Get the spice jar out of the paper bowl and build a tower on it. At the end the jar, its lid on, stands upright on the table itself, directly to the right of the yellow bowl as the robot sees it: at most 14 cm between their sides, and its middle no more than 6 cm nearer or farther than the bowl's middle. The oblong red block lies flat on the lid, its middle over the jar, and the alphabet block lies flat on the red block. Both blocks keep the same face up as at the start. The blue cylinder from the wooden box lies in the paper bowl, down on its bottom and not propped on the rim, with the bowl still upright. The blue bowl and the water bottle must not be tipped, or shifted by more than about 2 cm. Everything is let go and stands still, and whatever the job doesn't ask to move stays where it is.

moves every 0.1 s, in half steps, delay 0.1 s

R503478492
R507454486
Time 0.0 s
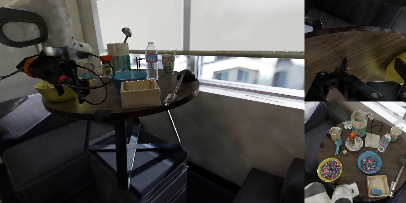C521 R424548397482593533409472529088e359448292

R512424508497504499500
R515400528494508496500
R518398573489512494500
R518408611483514492500
R520426638480516494500
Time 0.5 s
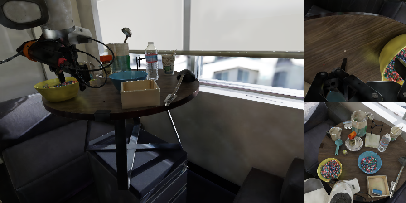C521 R426534405486593533409474534088e359447296

R522442657476516496500
R528452666474518497500
R532456670474518497500
R536456673474518497500
R539456671475518494500
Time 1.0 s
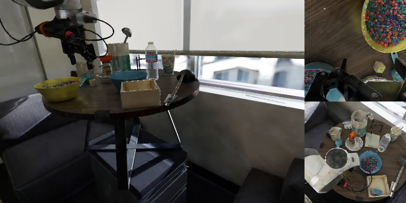C521 R428523433493597525413482545088e368442317

R539456671475518494500
R539456671475518494500
R538456674477520493500
R539456676476520491500
R538464668479518492500
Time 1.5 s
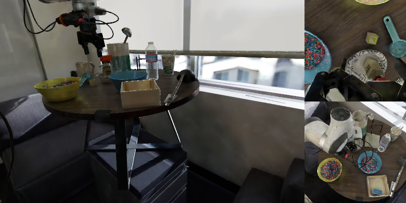C521 R431516463498599515418490556088e378445345

R536470660479518492500
R534484630481516493500
R533494604484514494500
R527496567489510494500
R522494538493506494500
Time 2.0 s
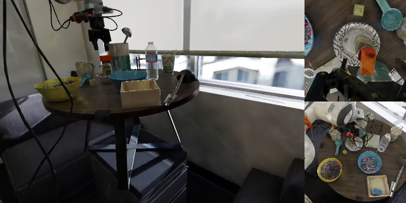C521 R434515485501600506422497562088e386456369

R516488517496504495500
R510484502496504495500
R507482497
R506484493
R505490496
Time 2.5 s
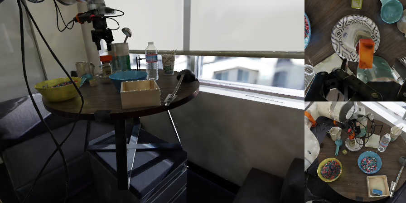C521 R436513487503600505423499564088e388460375

hold
hold
R501506502
R498504501
hold
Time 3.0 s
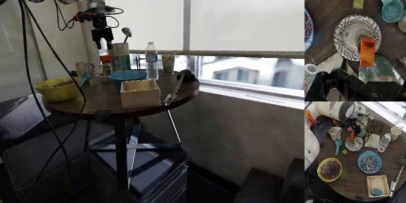C521 R437513487503600503423500564088e388461375

hold
hold
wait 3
R497514493501500502481
R493530485501502502481
R493556485501502502485
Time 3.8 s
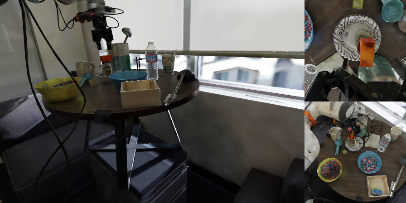C521 R436514487503600503423501564074e388461375

R495578489503504501495
R496580491
R496574491
R495554489
R495536489
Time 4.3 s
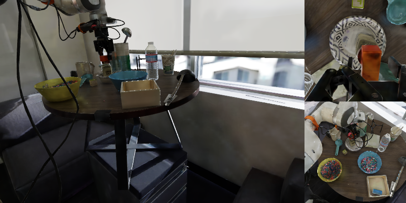C521 R436527487503600502424501565070e388461375

R495516489
R495506489
R496500491
R496498491
R497500493
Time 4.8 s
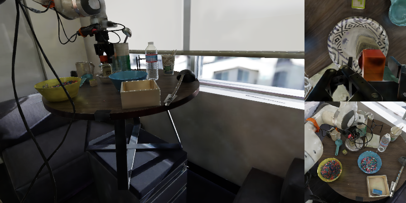C521 R436529487503600502424501565070e387460374

R497502493
R495504489502500499460
R493508490500500500460
R494510492498500501460
R496510495498500501460
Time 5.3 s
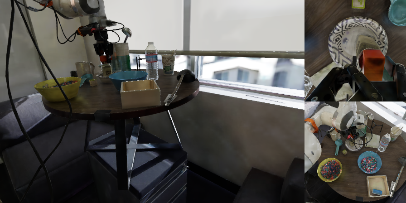C521 R436529486504600504424500565046e387458373

R500508500500500500460
R500508500498500501460
R500508500498500501460
R500508500498500501460
R500508500
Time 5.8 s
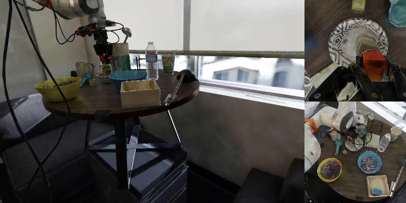C521 R436529486504600504424500565044e386458372

R500508500
R500506500
R500506500
R500506500
R500506500
R500508500
R500508500
R500484500
R500460500
R500428500
R501396502
R503400512
R505418515
R505444515
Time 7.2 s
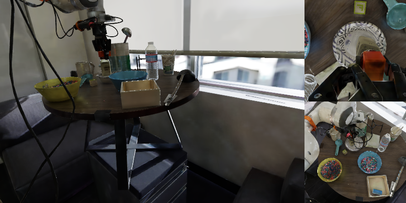C521 R435521484503600502425501566044e386458372

R504462514
R504466514
R504466514
R504464514
R502468510
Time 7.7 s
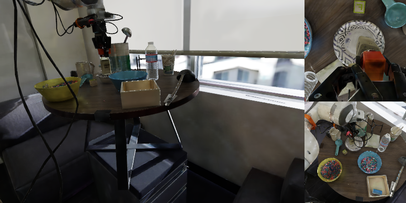C521 R436519485503600502425501566044e386459373

R502478508
R500490504
R501500502
R500504500
R499506498
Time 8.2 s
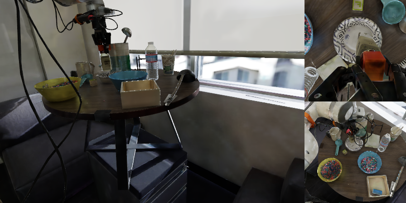C521 R436515486504600503425501566044e387459374

hold
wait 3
R501482482500496500490
R501464464500492500490
R504454419500484500490
R503448377501480502490
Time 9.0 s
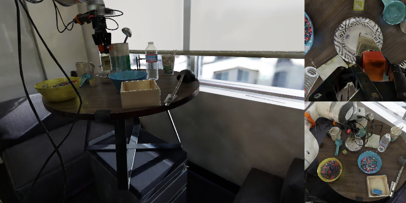C521 R437514485504600504423501564044e386457370

R503458334501476502490
R498470305501472502490
R495486293501470502490
R492500292504470500490
R489514296504470500490
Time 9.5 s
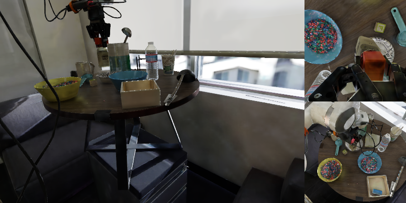C521 R440506457501600502414500551044e381446350

R490524297505470497490
R492532301505470496490
R494536305506468495490
R497544308506468493490
R499550311507468490490
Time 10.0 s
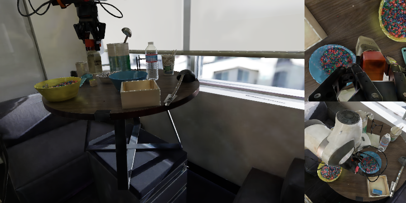C521 R441508423497600502407496536044e372441324

R500566324507470490490
R499578335506470489490
R496588381506474489490
R496592420506478489490
R496578458504486489490
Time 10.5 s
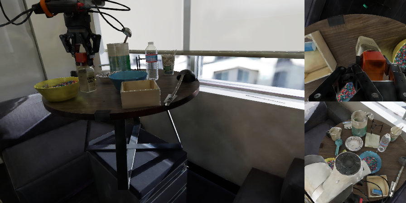C521 R441521396496600504402495521044e365443305

R500562480503490488490
R506546489501494488490
R509536491501496488490
R511524491501496488490
R514514491501496488490
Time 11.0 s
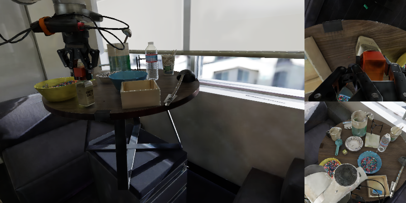C521 R439529395496600504402495518044e364444302

R516508491501496488490
R516506491501498488490
R515506489501498488490
R513506490501498488490
R508506490500498491490
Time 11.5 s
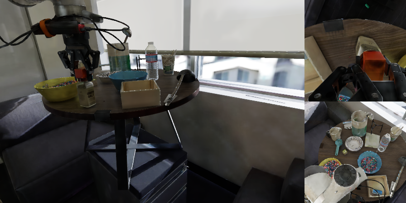C521 R441530395498600505402497518044e363444302

R502506490499498494490
R499506494
R498504496
R499504498
R499504498
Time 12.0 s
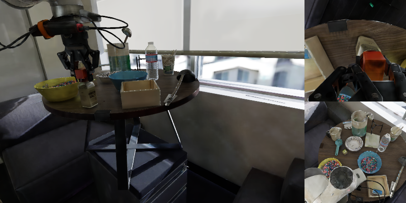C521 R441530394501600506401500517044e362444301

R499504498
R499504498
R499504498
R500504500
R500504500
R500504500
R500504500
R500504500498500501524
R500504500498500501524
R500504500498500501524
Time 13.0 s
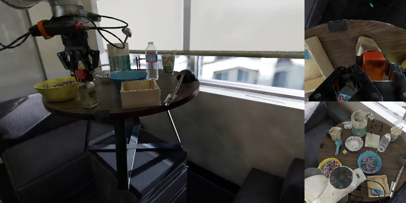C521 R441530394501600505401500517050e362444301

R501500502500500500517
R504490505502500499508
R504484505
R504458505
R504434505
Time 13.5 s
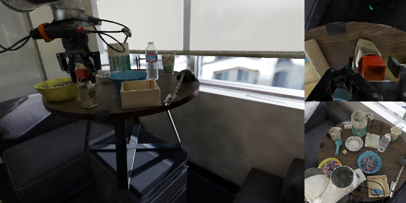C521 R441532393501600504401500517068e362444301

R507394501
R506362499
R553378495
R599408496497498503500
R641464495494500507500
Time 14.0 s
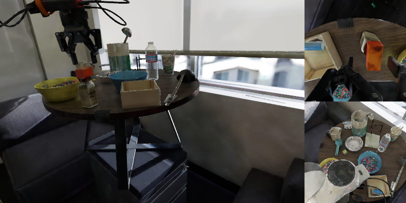C521 R447512393504600506401503517068e364444304

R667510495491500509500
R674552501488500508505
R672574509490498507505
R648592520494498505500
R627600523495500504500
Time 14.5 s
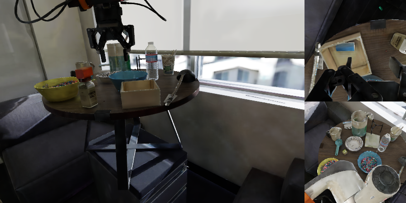C521 R476519389502600501401501516073e375441319

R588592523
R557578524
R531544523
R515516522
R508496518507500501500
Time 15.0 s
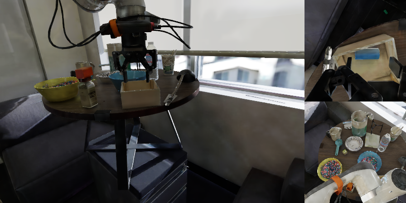C521 R487534390500600497401501516073e384442332

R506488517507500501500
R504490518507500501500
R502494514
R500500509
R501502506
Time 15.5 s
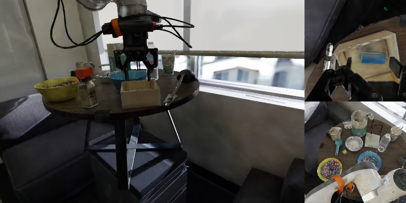C521 R487532392500600500401500516073e385443333

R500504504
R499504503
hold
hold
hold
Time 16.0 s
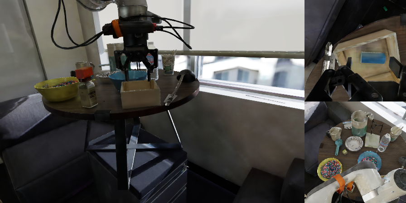C521 R487533392500600500401500516073e385443333

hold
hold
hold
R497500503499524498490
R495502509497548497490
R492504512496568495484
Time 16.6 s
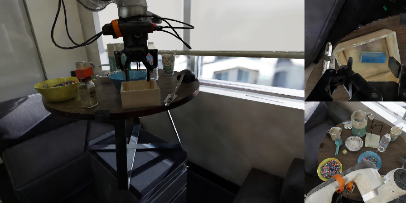C521 R487533392500600500403500524062e385443333

R491504515494578496491
R492506512491582495484
R493508510491584495491
R495508509489584494490
R494508507489584494500
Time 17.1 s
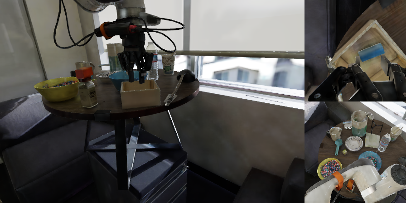C521 R485534396499600499425500567044e385443334

R494508507489584494500
R494508507489584494500
R495508504487586495500
R495510503487586495500
R494510501485584496500
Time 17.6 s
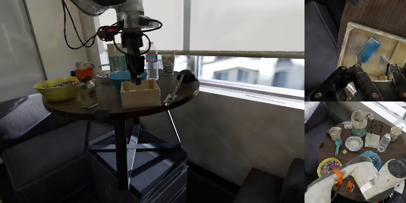C521 R485536399500600496468503595041e386443337

R491512500486584498500
R489512496486580498500
R489514494487578500500
R489528490488556499500
R488540488489534501500
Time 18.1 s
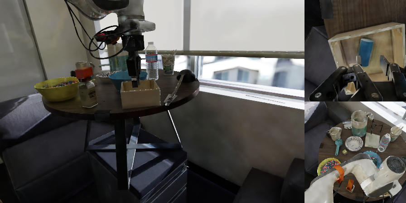C521 R484539400499600493515507599041e387444340

R490552487492518502500
R489562485494510501500
R491558486496506500500
R491550486497506499500
R491532486497506499500
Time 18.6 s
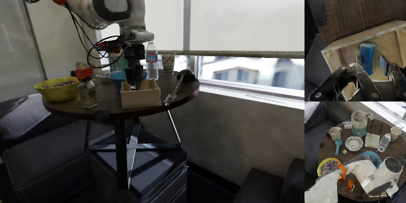C521 R484547399498599490519510598041e389445343

R492518488
R491510489
R493506490
R493506490500506500460
R493508490500504500460
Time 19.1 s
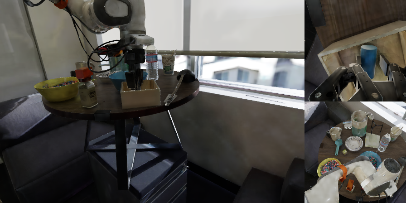C521 R484549399498599490520511597038e389445343

R493506490500504500462
R492504493500502500471
R492504493500502500471
R492504493500500500471
R492504493
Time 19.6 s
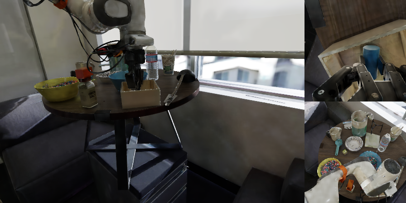C521 R484549399498600490522510597029e389445343

R493504494
R494504496
R497504497
R497504499
R499504498
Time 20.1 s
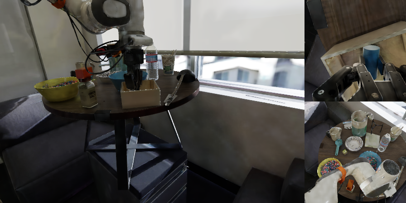C521 R483549398498600490522510597029e388445341

R499506498
R499506498
R500488500
R499470503
R500442504
R501414506
R503390507
R507376510
R506400508
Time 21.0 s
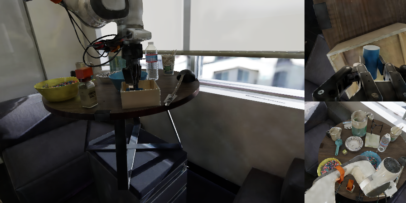C521 R482541398498599490522510597029e387444340

R506430508
R505456506
R505470506
R505472506
R507472506
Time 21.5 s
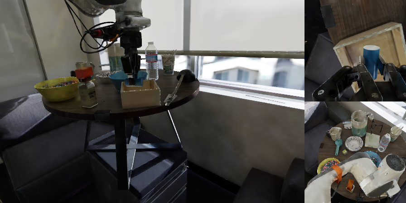C521 R482535398498600491522510597029e386444338

R508474507
R508482507
R507492506
R504500505
R503506503
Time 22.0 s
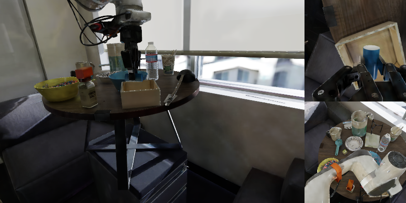C521 R483531399498599490522510597029e386444338

R503506501
R502504499
hold
hold
hold
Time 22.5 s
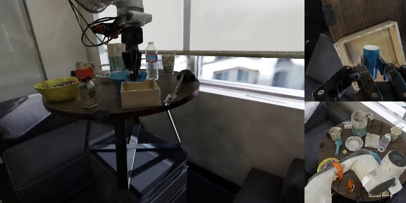C521 R483532399498599489522511597029e387444339

hold
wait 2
R487488519503496501490
R477476537503492501490
R456468576504484500490
R439464607505478502490
